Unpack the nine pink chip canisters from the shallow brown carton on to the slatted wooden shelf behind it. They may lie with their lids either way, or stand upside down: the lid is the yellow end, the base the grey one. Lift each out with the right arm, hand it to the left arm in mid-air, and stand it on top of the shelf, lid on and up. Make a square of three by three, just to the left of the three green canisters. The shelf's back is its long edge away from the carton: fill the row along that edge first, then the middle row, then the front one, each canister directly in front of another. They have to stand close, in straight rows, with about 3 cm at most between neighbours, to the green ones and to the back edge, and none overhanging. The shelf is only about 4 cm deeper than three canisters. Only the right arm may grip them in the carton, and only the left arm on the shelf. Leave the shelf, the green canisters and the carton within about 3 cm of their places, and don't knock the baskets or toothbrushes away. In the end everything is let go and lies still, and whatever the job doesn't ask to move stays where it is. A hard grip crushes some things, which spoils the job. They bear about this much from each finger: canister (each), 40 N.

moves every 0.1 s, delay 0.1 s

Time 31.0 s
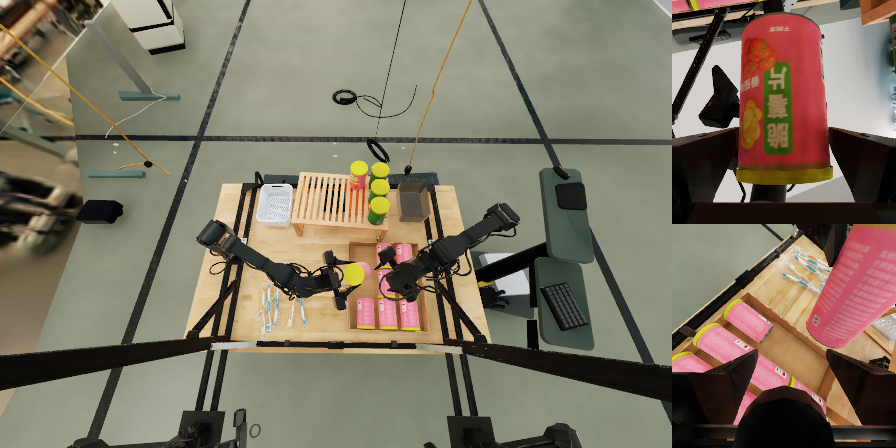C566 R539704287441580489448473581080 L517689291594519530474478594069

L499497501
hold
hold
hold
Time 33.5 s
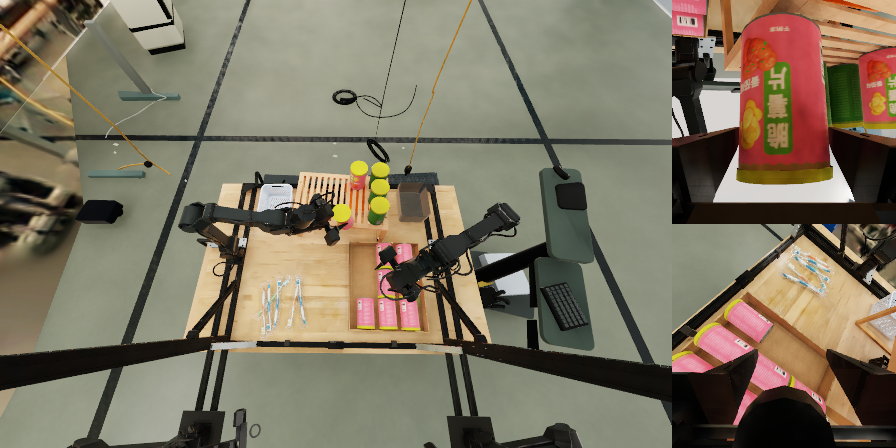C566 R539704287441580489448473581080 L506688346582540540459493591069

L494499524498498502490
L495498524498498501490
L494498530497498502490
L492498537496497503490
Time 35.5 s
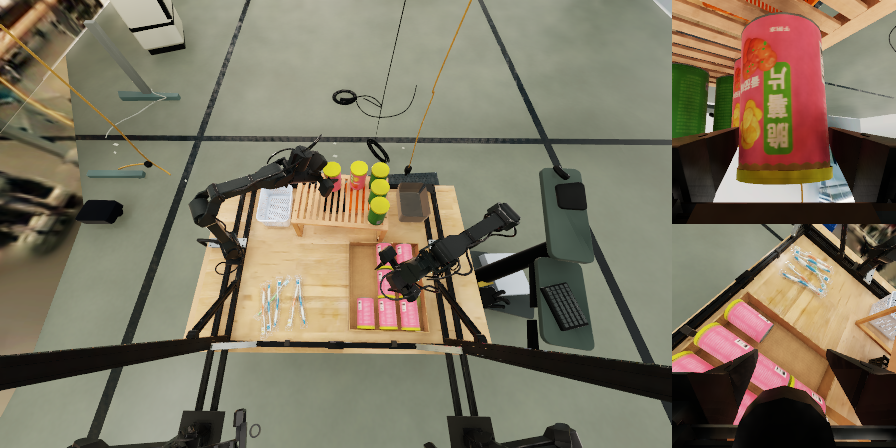C566 R539704287441580489448473581080 L496686390573554543449500586069

L500501505499499500490
L499500505
L500499503
hold
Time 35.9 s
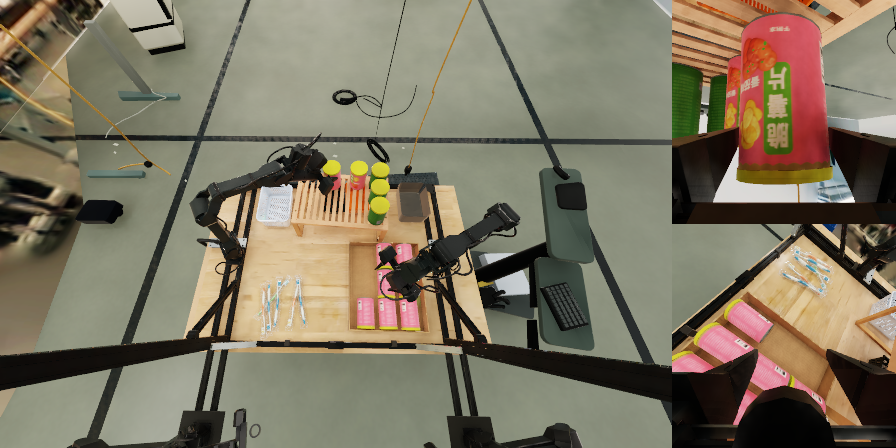C566 R539704287441580489448473581080 L496686392572554543449500586069

hold
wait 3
R499501498502498499500
R495502494505495496500
R491506488509489493500
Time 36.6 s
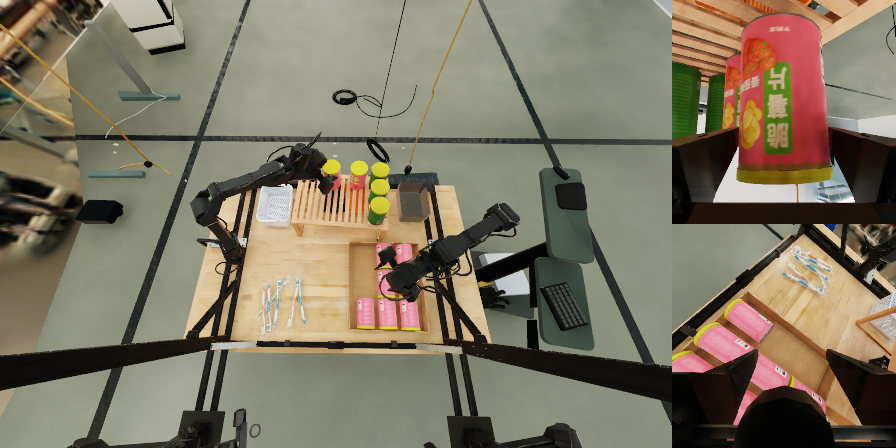C566 R539704287442581489447473580080 L496686392572554543449500586069

R488510483512483489500
R486515479514478486500
R485520476515475484500
R486525474514473483500
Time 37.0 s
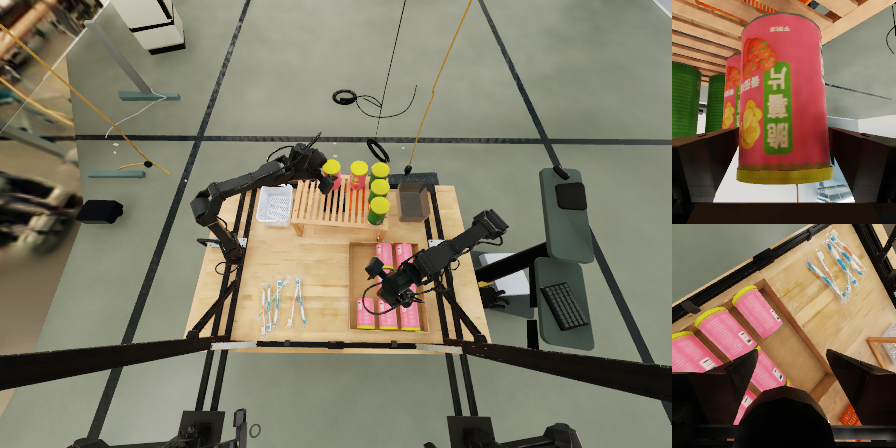C566 R534709280459591491425472559080 L496686392572554543449500586069

R488529475513472482500
R489530477511473482500
R492530481508475483500
R494527484506479486500
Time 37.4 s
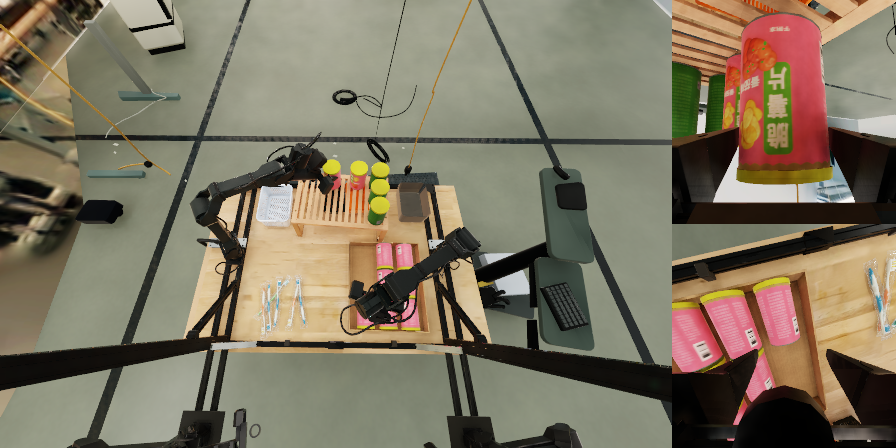C566 R529721271486599497403487522080 L496686392572554543449500586069

R496522488504484489500
R499514493502491493500
R499506498500496497500
hold
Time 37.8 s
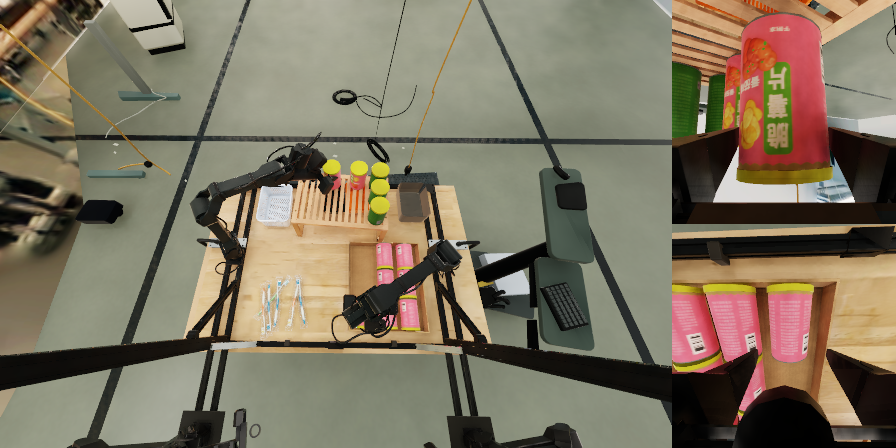C566 R528729267500600500400500503080 L496686392572554543449500586069

hold
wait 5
R500502499 L501501501
R500504499 L503501502
R501508500 L507502504
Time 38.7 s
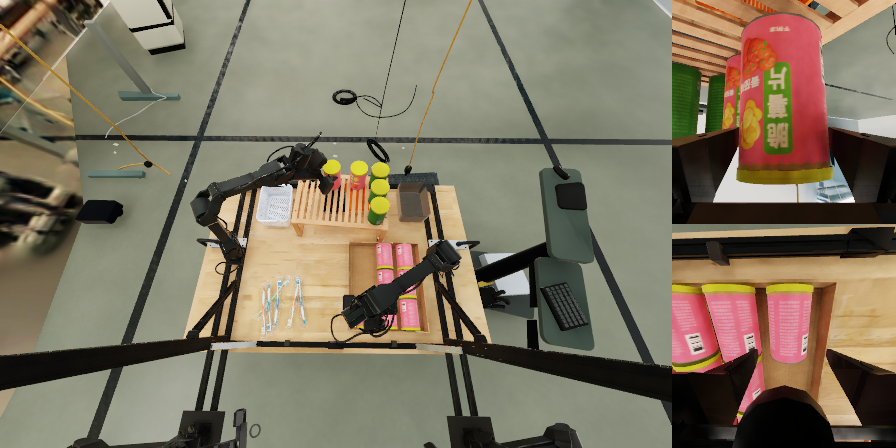C566 R528729267500600499400500503080 L496687392572554543449500586069

R501512500 L509502506
R500514500 L511503506
R500513499 L511504507
R500514500 L510506506
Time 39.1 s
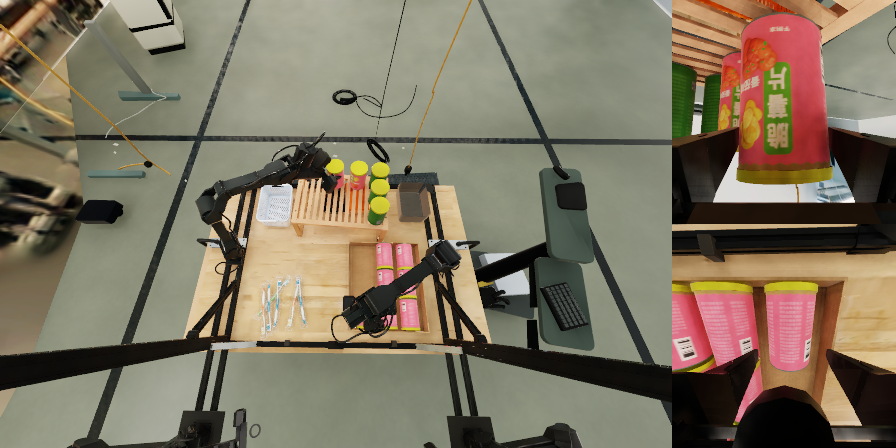C566 R528734266500600499400500503080 L500688394572554543449500586069

R500514500 L508508505
R500514500 L505509503
R500514501 L502507501
R500514500 L501504500500501500514
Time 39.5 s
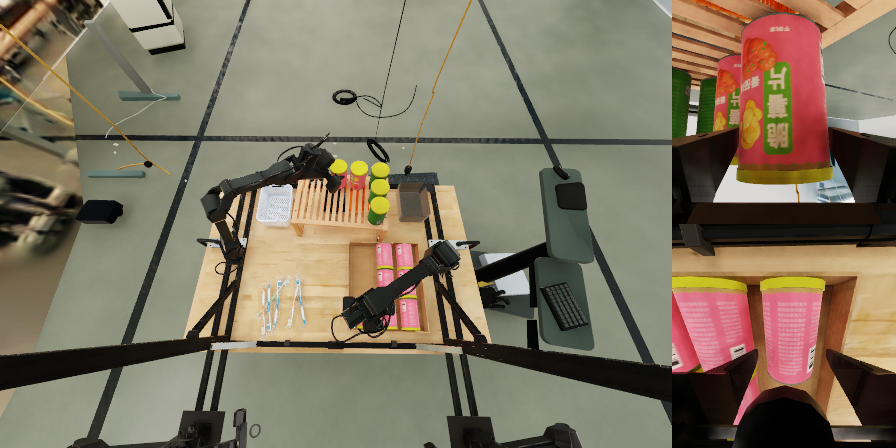C566 R528739266500600499400500502080 L503691396572554543449500586069

R500514500 L500503500500501500512
R500512500 L499501500500500500509
R500509500
R500506500501500500492 L496499499
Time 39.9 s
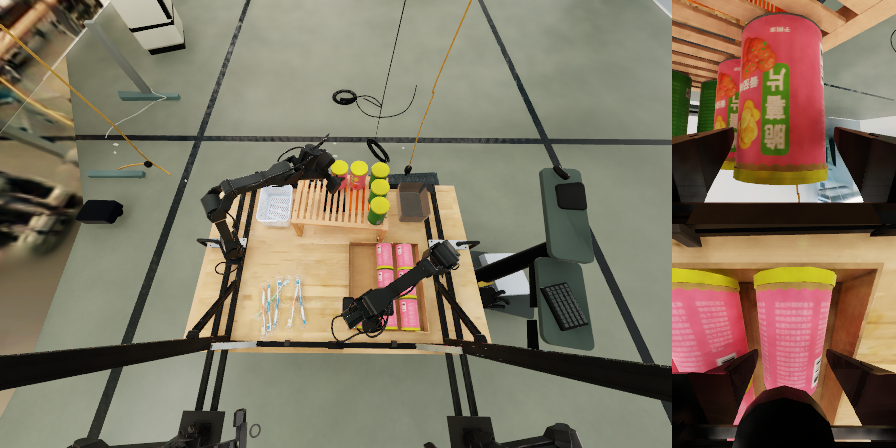C566 R528744266500600499400500502080 L503692396573554542449501586079

R500503501501500500492 L494497497
R500501501500500500484 L491495495
R500500500500500500484 L490493494
R500497500500500500484 L489494493
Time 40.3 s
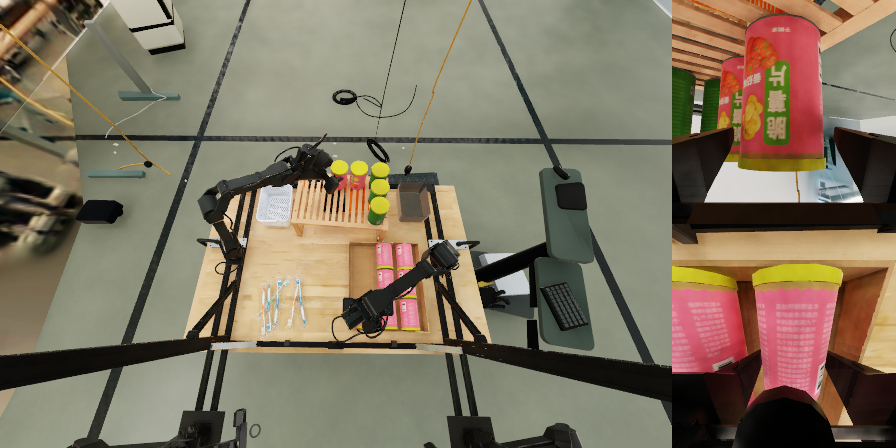C566 R528745266500600500400500502068 L500689394573554542449501586079

R500496501500501500492 L489494494
R500492501500501500492 L491493493
R500488501500500500492 L492492492
R500486502499502502490 L496492490
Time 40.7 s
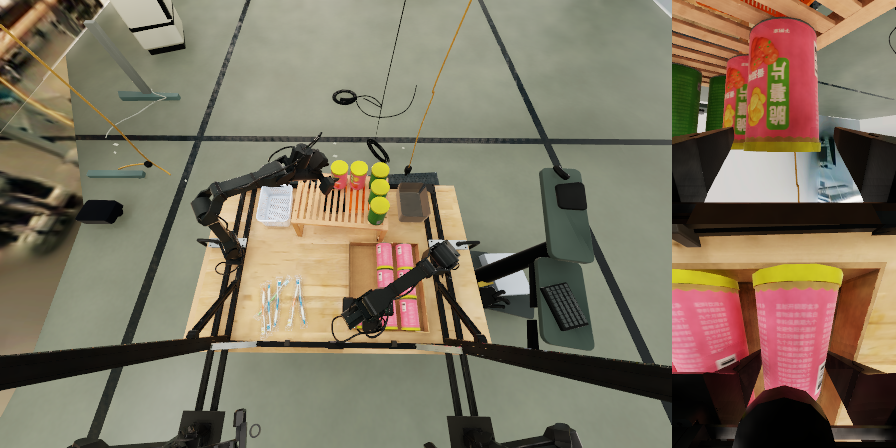C566 R528743266500600499400500503068 L497687392573554542449501586079

R501488504497505504490 L499492490
R502489506495508506490 L501492489
R502490508494510507490 L501492489
R502491510494511508490 L502491488
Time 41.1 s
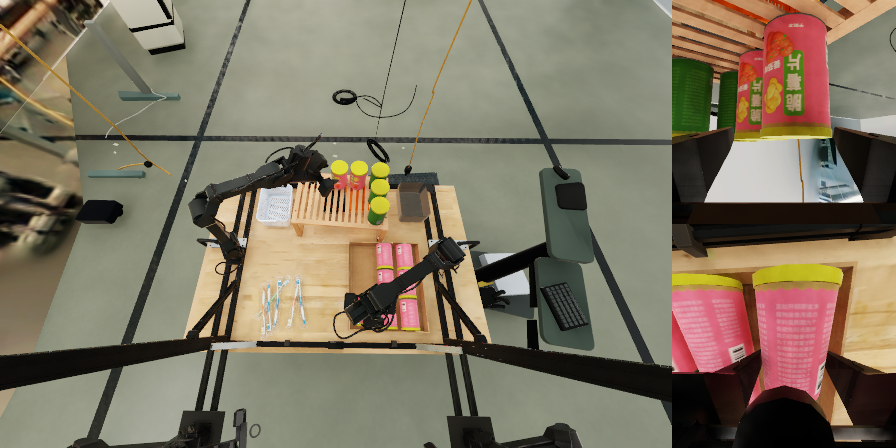C566 R529738268494600496401494511068 L497684387573554542450501586079

R502491509494511508490 L502492488
R503491509494510508490 L502492488502503500500
R502490509493510508490 L502492488503506499500
R502490509493511508490 L502492488506511497500
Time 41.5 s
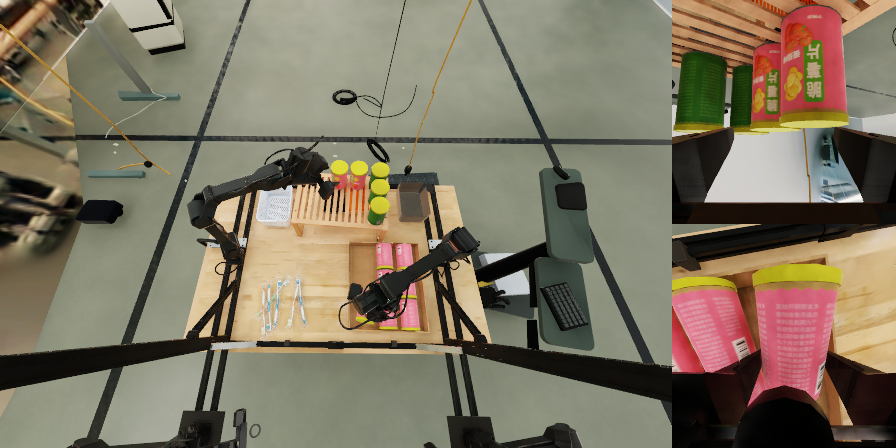C566 R529735272482598489405485526068 L497680383574553541451500587079

R502490509494511508490 L502491487509515496500
R502490510494511509490 L503491487510517495500
R503491510494511509490 L503491487510517495500
R503490509493511508490 L502492487510517496500
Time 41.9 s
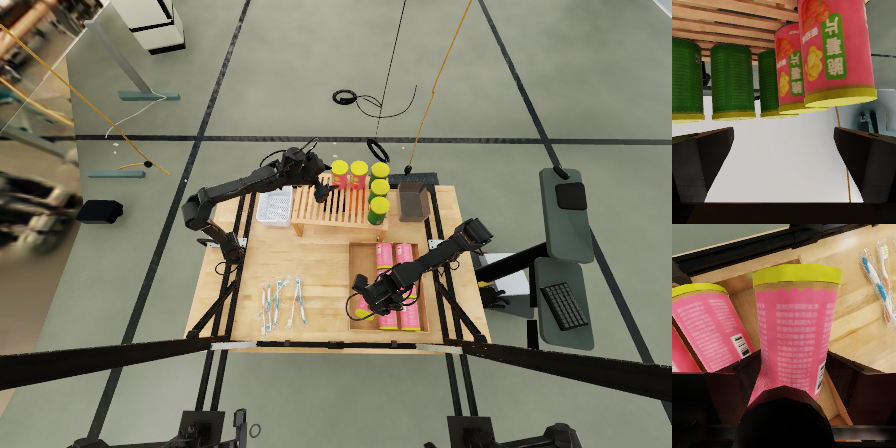C566 R530731275468594485412477541068 L499677378584544530470492595079

R502490509493511508490 L502492487510518496500
R502490510494510508490 L502492487510518495500
R502490510494511508490 L502491487509517495500
R502490510494511508490 L502492487510517495500
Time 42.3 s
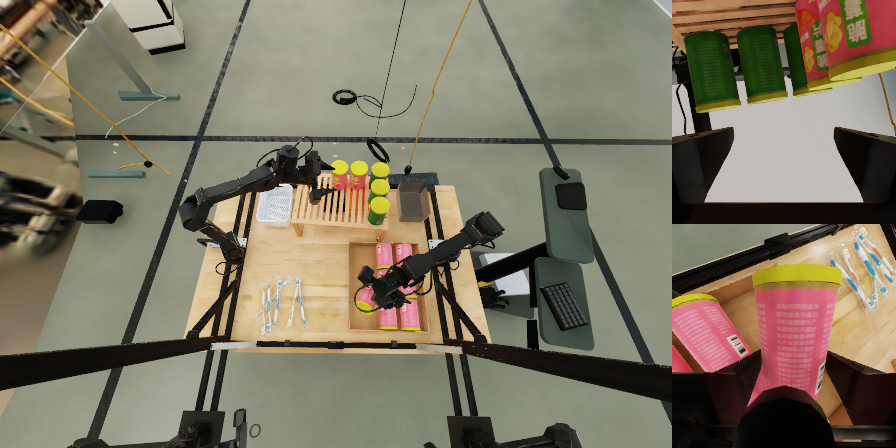C566 R531727279455588483422471556068 L500673373593535513493481598079

R502490510493511509490 L502492486510517496500
R503490509493510509490 L502492486510517495500
R503491510494511508490 L502492487510517495500
R502490510494511508490 L502492487510517496500
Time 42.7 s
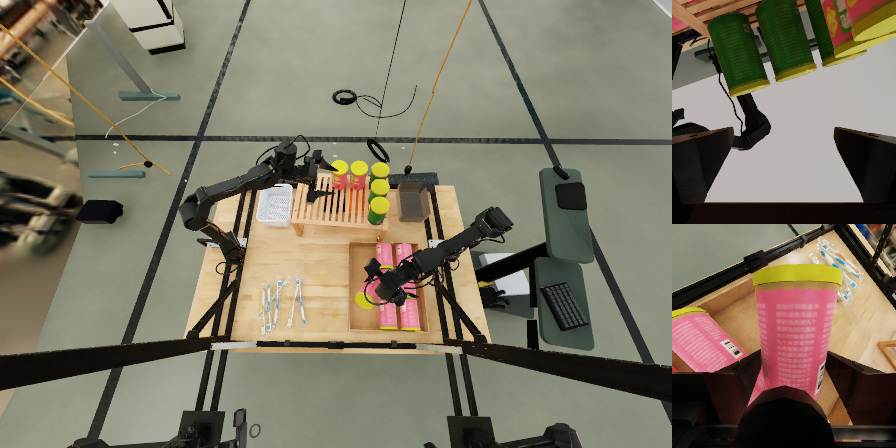C566 R532723283442580483436468570068 L501669367596528494515469594079

R502489510494511508490 L502492486510518496500
R502489510493511508490 L502492486510518495500
R503490510494511509490 L502492487510517495500
R503491510494511509490 L502492487510517495500
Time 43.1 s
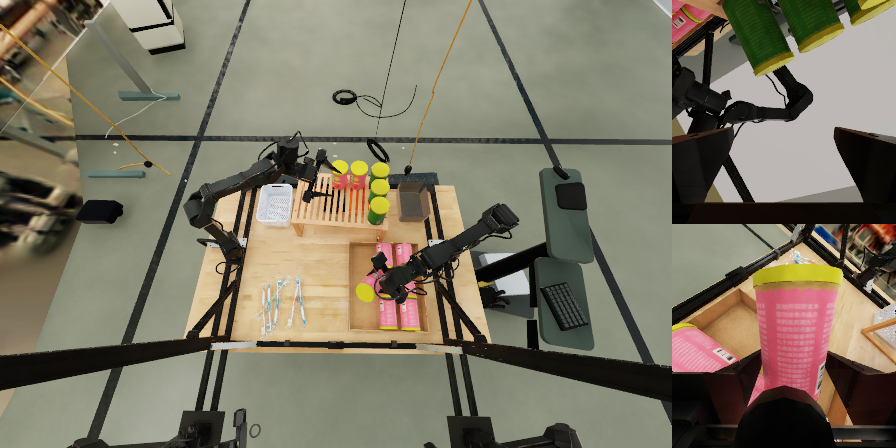C566 R533718287430570488453468582068 L502665361593522471536453581079

R503490510494510508490 L501492487510517495500
R502490509494510507490 L501493488509516496500
R502492509494509507490 L501494489508515496500
R501495506496506505490 L501496492505510498500
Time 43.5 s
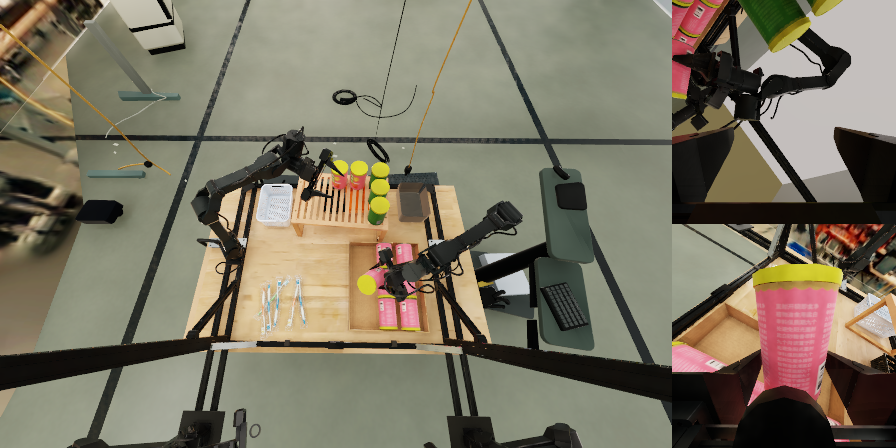C566 R533715290422562492467470589068 L503662356587521455548443567079

R501497503498503503490 L500498496503506499500
R501498501
hold
hold
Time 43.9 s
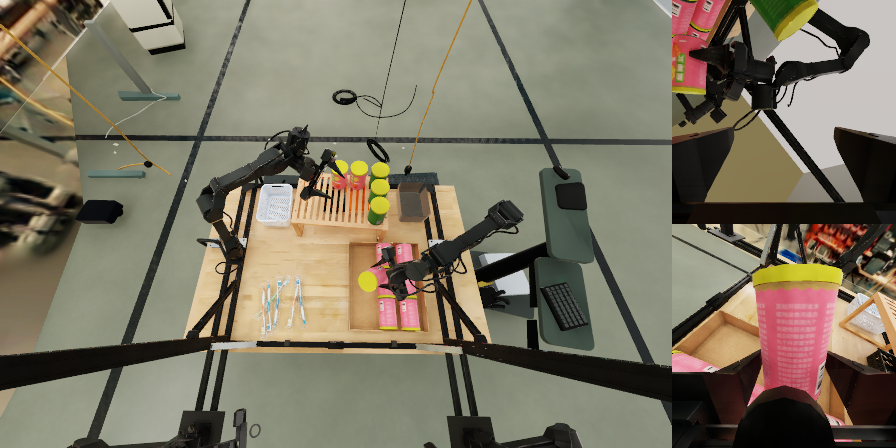C566 R534713292419559494472471591068 L503661355583521449552439560079

hold
hold
hold
L504503497
L512511489
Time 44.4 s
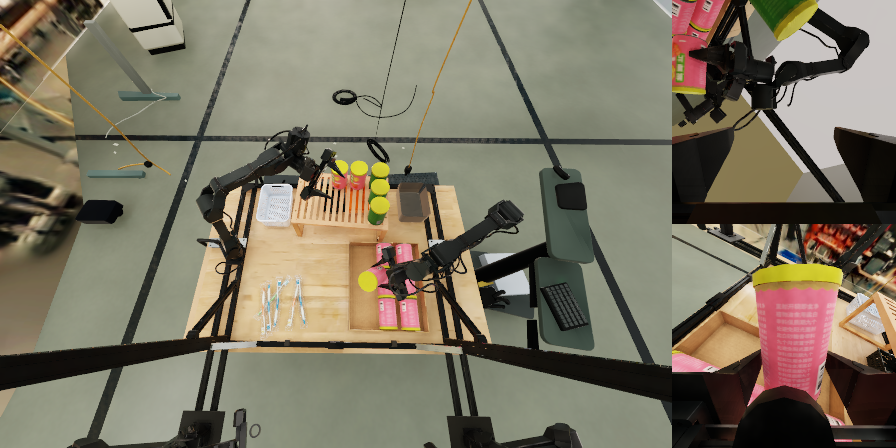C566 R534713292419559494472471591068 L503661355584521449552439560079

L522523476501501501500
L530532464502502501500
L534539453503502501500
L534543442
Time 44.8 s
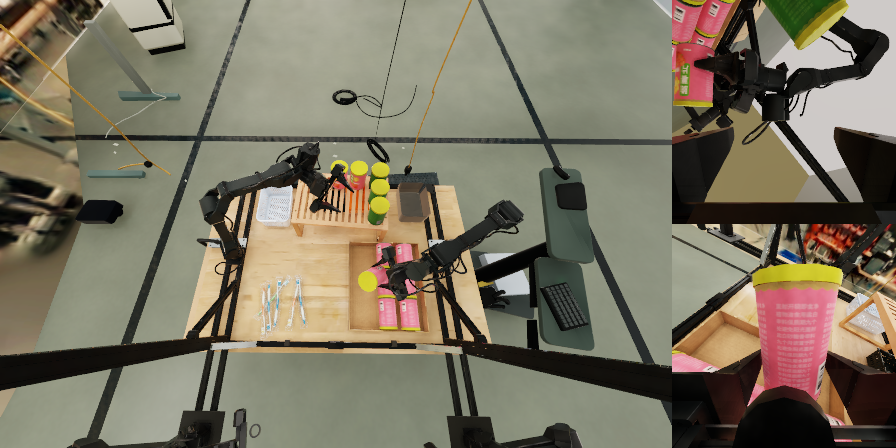C566 R534713292419559494472471591068 L512671343582523448554438558079

L529544434501502500500
L521544430
L513540431500502499500
L505535436499502498500
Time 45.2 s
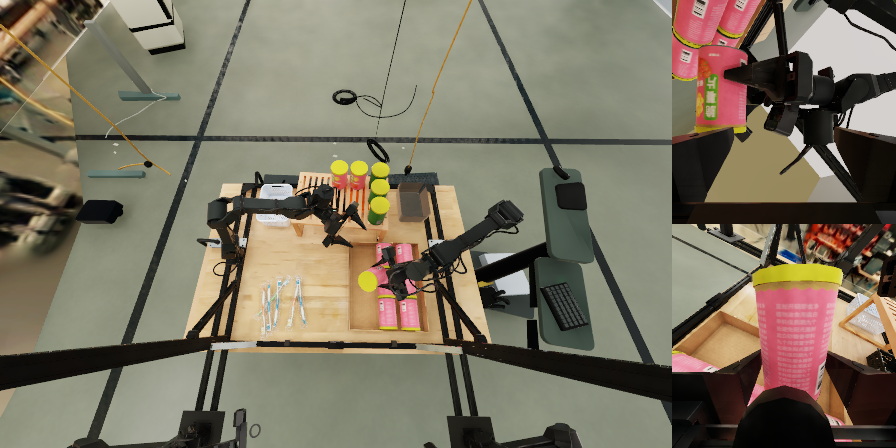C566 R534713292419559494472471591068 L521689316581525446555437555079

L499529445498502498500
L496520458
L497512475
L499505490
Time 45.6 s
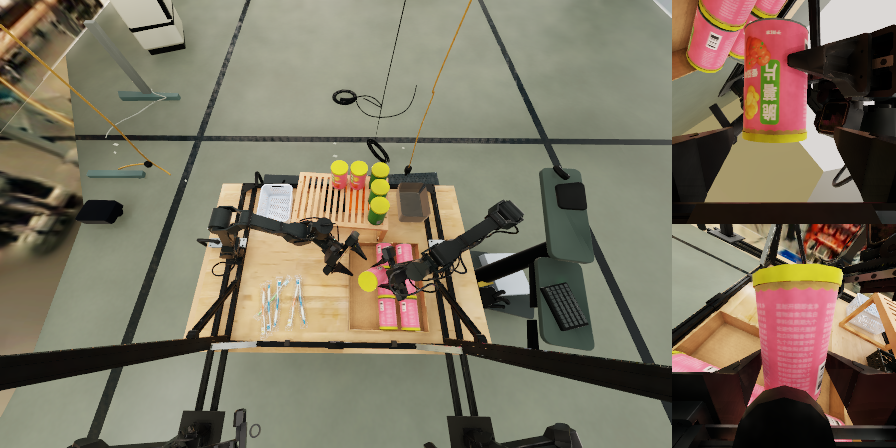C566 R534713292419559494472471591068 L521700296580522444555437554079

L500502498
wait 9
L501500499
L503500497
L507501496
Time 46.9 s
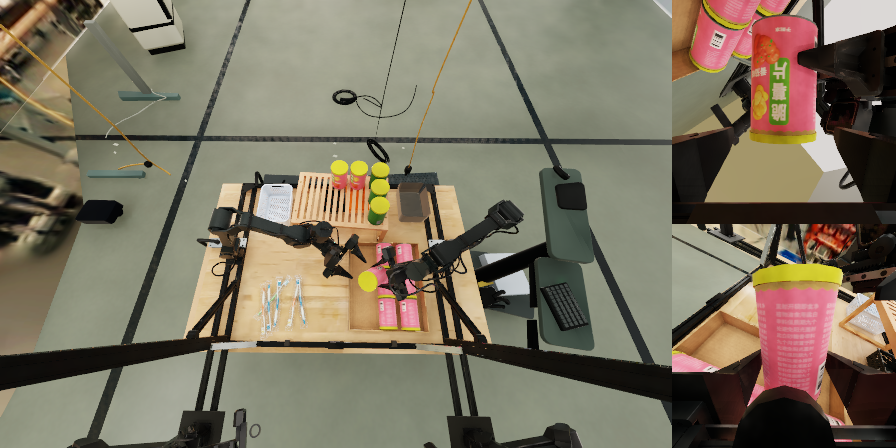C566 R534713292419559494472471591067 L521700294580522445555437554079

L510502494
L511501492
L511502492499500499500
L511501492
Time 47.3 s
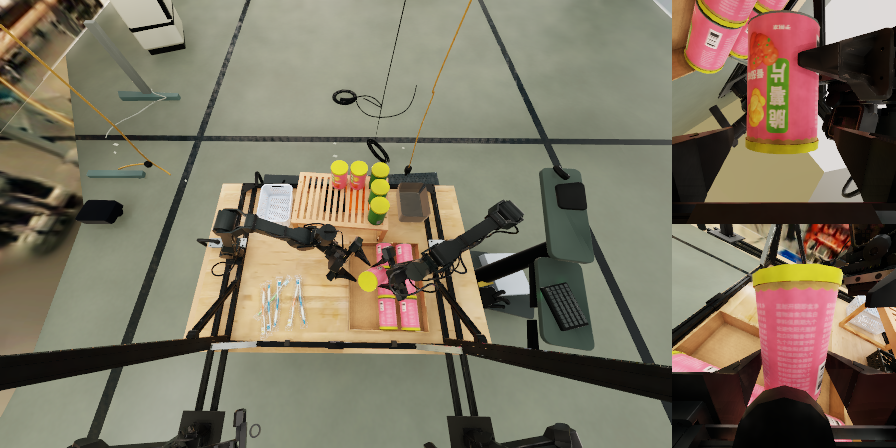C566 R534713292419559494472471591067 L525701292580522444555437554079

L510501493
L509502494
L509502494
L509502494
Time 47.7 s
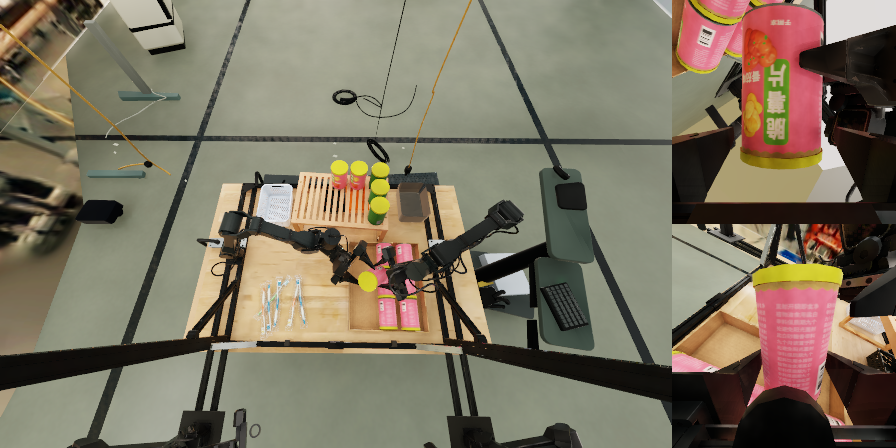C566 R534713292419559494472471591067 L528702289580521444555436555079

L509501495
L508502495
L506501496
L504500497500500500492
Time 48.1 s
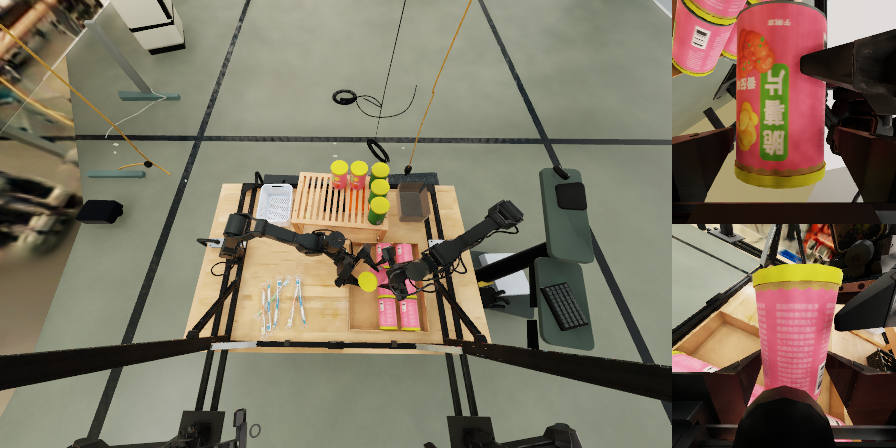C566 R534713292419559494472471591067 L532703287580521444555436555079

L502500499500500500492
L501500500500500500484
L500500500500500500484
R500500500500500500514 L500500501500499500484
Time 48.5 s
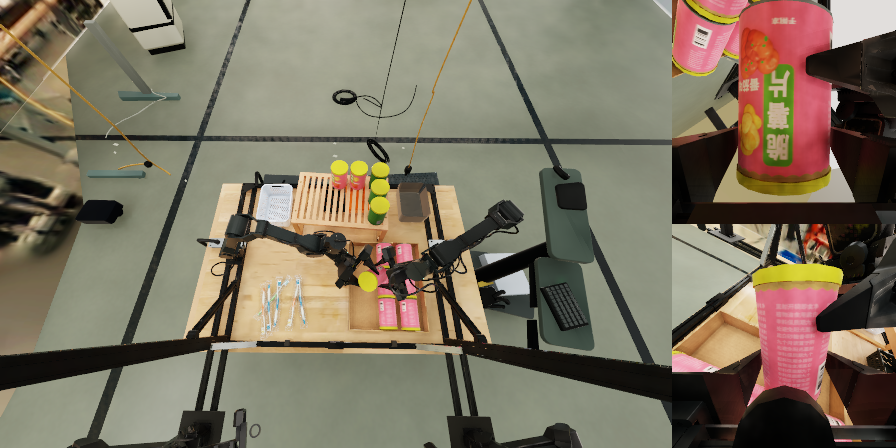C566 R534713292419559494472471591068 L532703286580522444555437554069

R501500500500500500512 L500500501500499500492
R504501502500500500510 L499500500500500500492
R507502503 L496498498500501500492
R509505506502497497500 L492499497
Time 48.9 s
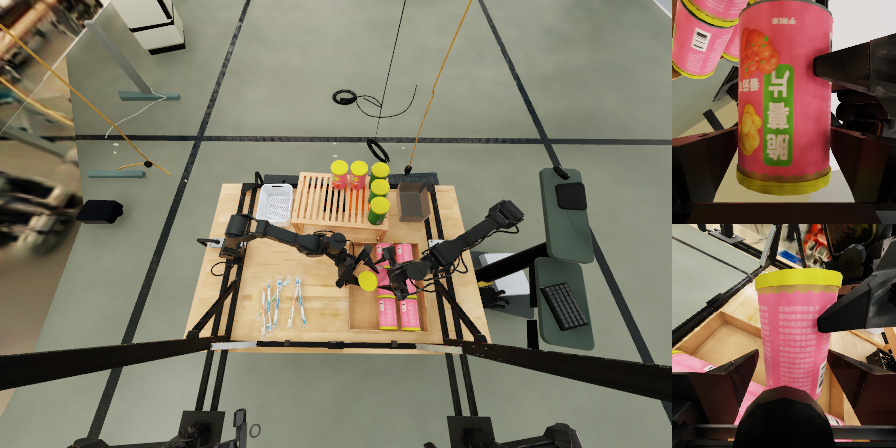C566 R535713292419558494472471591079 L532703286580522445555437555069

R509506508504494494500 L489499496
R508507511506490492500 L487499494
R506507512507489492500 L487498496
R506507511507488491500 L487498497
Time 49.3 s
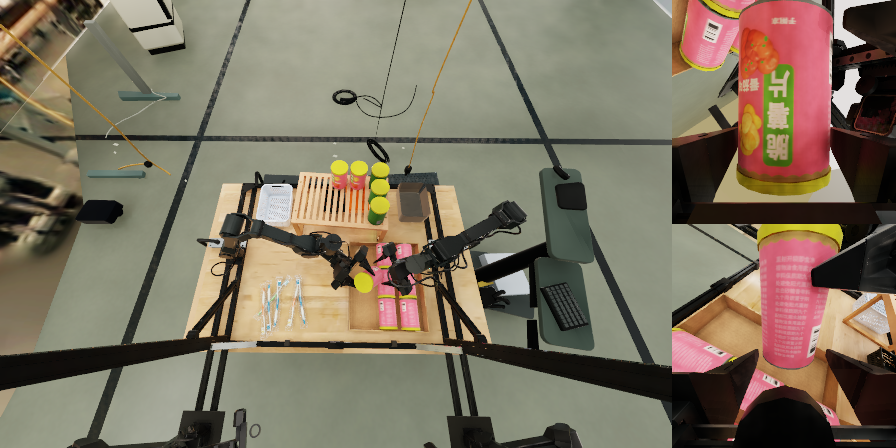C566 R538715296425565490461469587079 L528703285580522444555437554069

R506508511507488491500 L488497499
R506508511507488491500 L490495503
R506508511507488491500 L492493507
R506508511507488490500 L493493510
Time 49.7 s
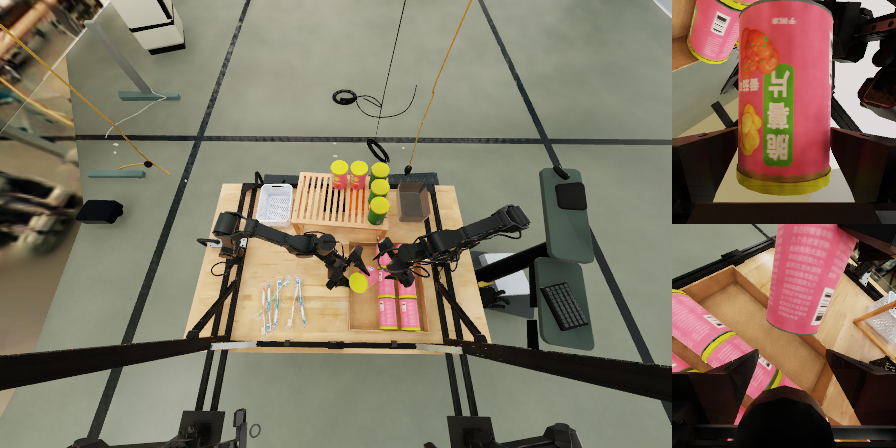C566 R540718300436575485444467576079 L523701285580522444555437554069

R506508512507488490500 L493493510500499500490
R506507512507488491500 L493493510497495501490
R506507512507489491500 L493492510494491501490
R506508511507489491500 L494494512491487502490
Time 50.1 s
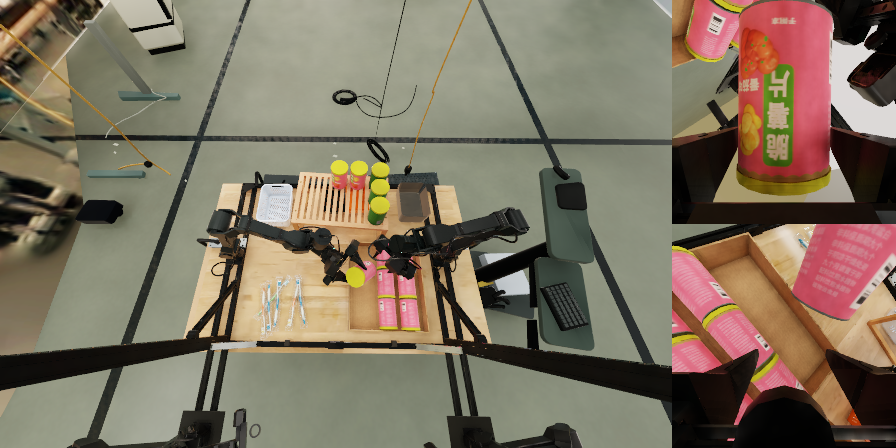C566 R543721305449584483428469562079 L521698289582521447553438558069

R506508512507488491500 L494493512490484502490
R506507512507488491500 L494493512489483503490
R507507512507488491500 L494493512489483503490
R507507511507488490500 L494493512489483502490
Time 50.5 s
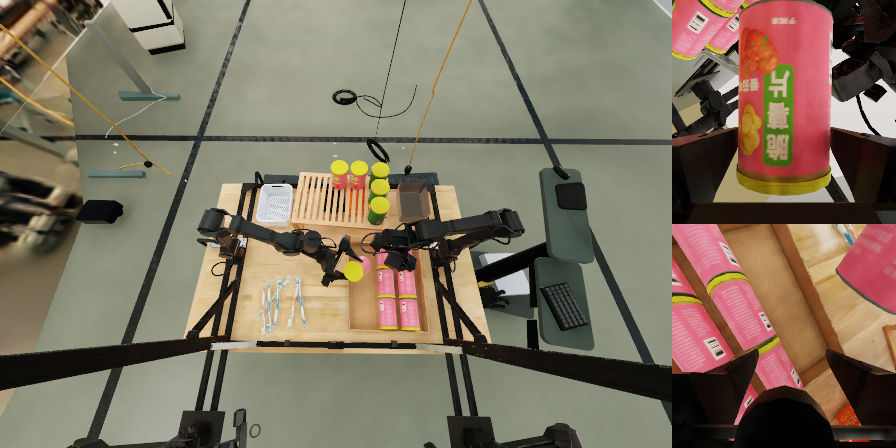C566 R545724310463591484416474547079 L519695294592519464540448576069

R506507512507489490500 L494493513489482502490
R506507512507488491500 L493492513489482502490
R506508512507488491500 L493493513489483503490
R504505508504493494500 L496496507494490502490
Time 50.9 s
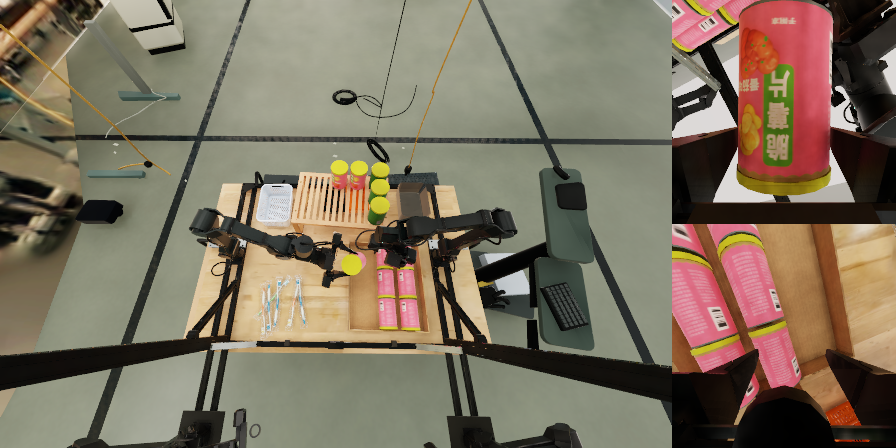C566 R548727315479597488405483528079 L516692300598518488518463591069

R504504507504494495500 L496497506494490501490
R505505508505493494500 L495495508493489501490
R504504508505493494500 L495496508493489502490
R504504507504493494500 L496496508494490502490
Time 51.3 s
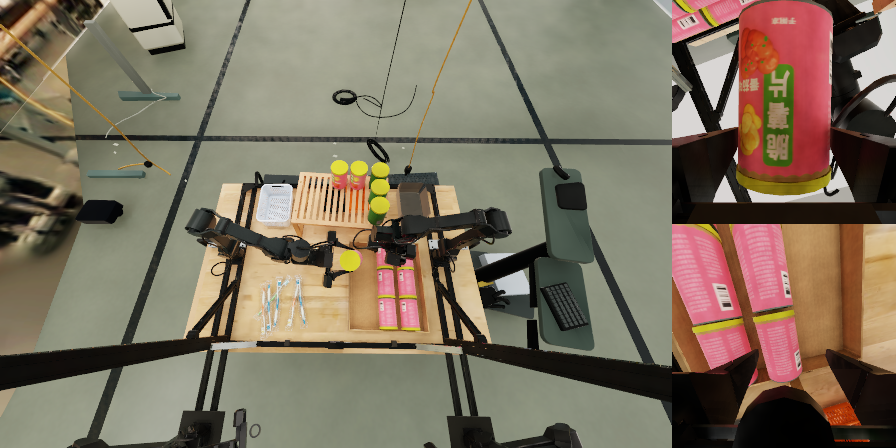C566 R549728318487599492403488519079 L515691303598519499507470595069

R504504507504493495500 L496496507494490501490
R504504508504493495500 L496495507494490501490
R502503506503495496500 L497496505495493501490
R502502504502496497500 L497496504496493501490
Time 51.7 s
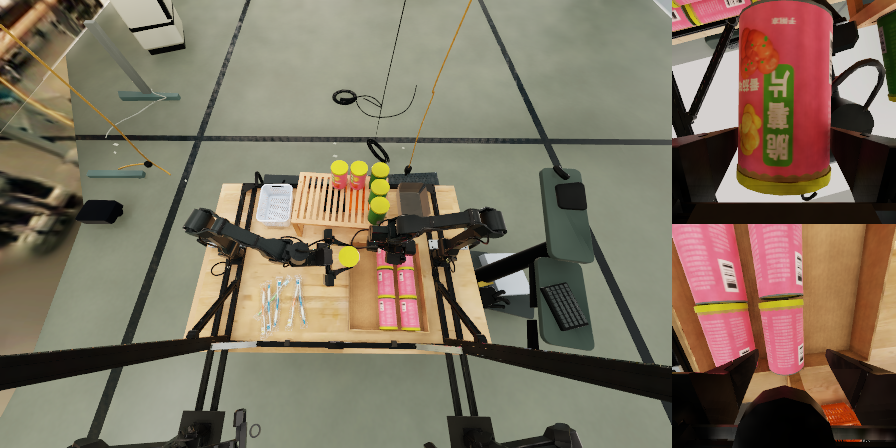C566 R551730320494600496401494510079 L513689306597522511494476597069

R503503504502497497500 L497497505496493501490
R503503504502497497500 L497497505496493501490
R502502504502497497500 L497498505496494500490
R502502504502497498500 L497497504496494500490
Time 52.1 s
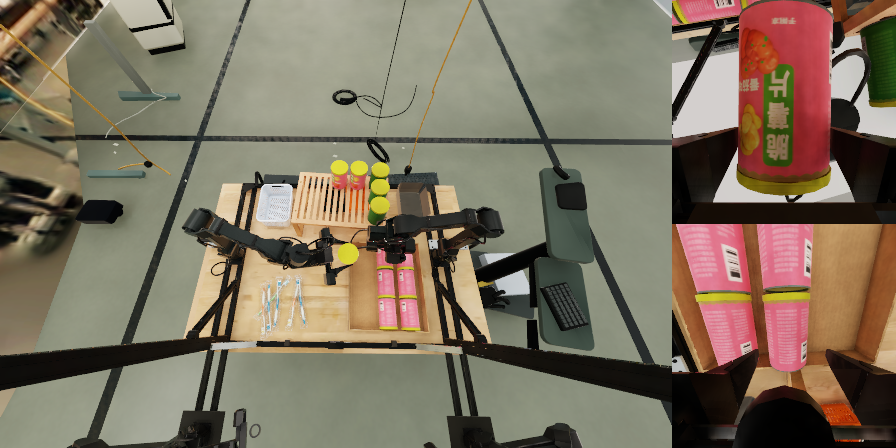C566 R551731322498600498400498506079 L512688307595524519486481597069

R501501503 L498498503497496500490
R501501502 L498497502497496501490
R501501502500499499500 L498498504497495501490
R501501502 L497498505497494501490
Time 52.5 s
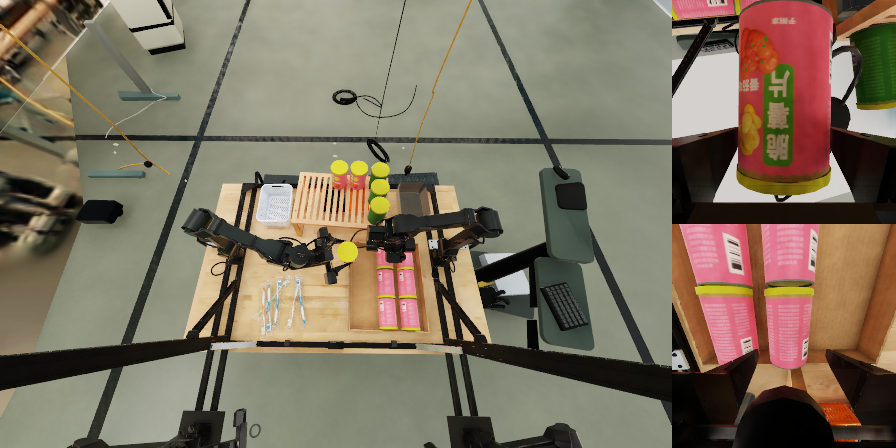C566 R552731323499600500400499504079 L511687309594525524479485597069

R501502501 L497498504496494500490
R502502501 L497497503496494501490
R502501501 L498497503497495501490
L498499503497495501490
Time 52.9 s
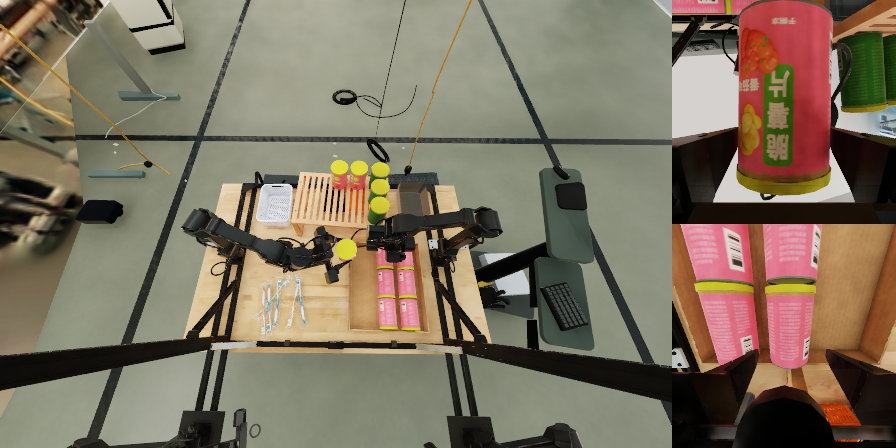C566 R552731324500600500400500503079 L510686311591528531470490595069

L498499504497494500490
L498498503498496500490
hold
hold
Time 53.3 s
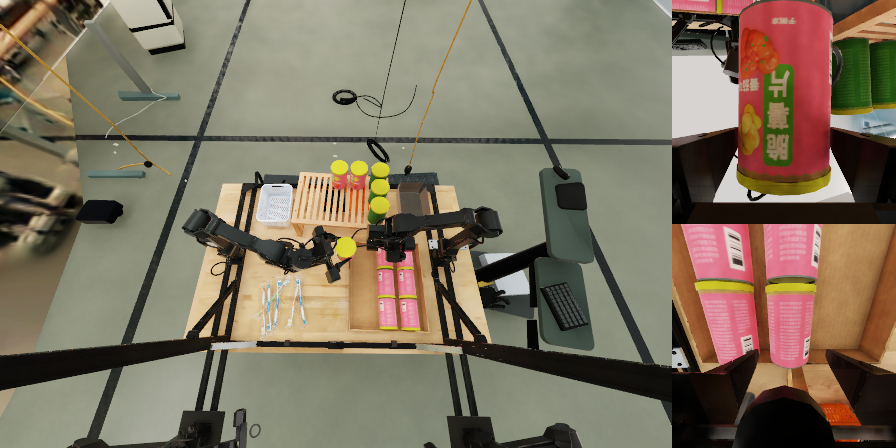C566 R552731324500600500400500503079 L510686312589529535465492593069

hold
hold
L500500504
L501500517499499501490
L501501535499498502490
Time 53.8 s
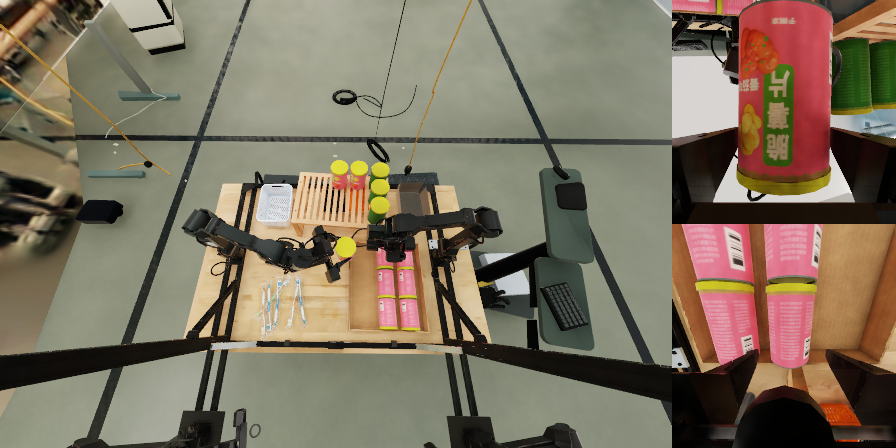C566 R552731324500600500400500503079 L510686313589529535466492594069

L499501552499497502490
L495502565499496503490
L488502574498496503490
L481501578498496502490
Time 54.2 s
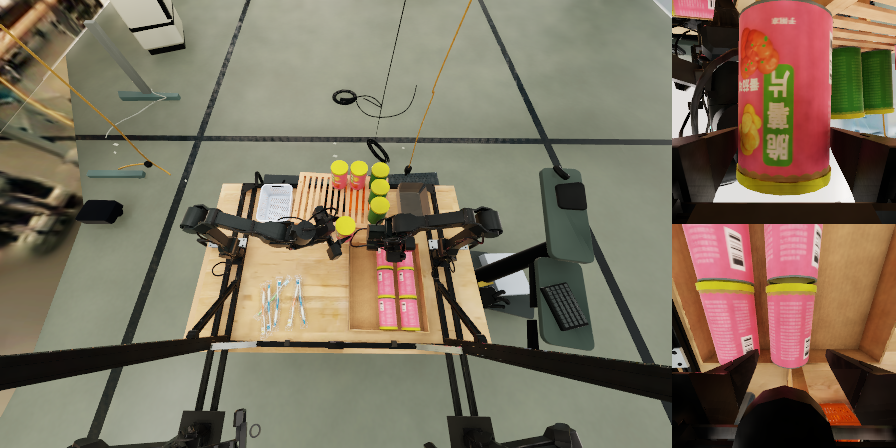C566 R552731324500600499400500503079 L509686335586533539461493592069

L473500579498496501490
L466500577498496501490
L460500571498496501490
L456500563498496500490
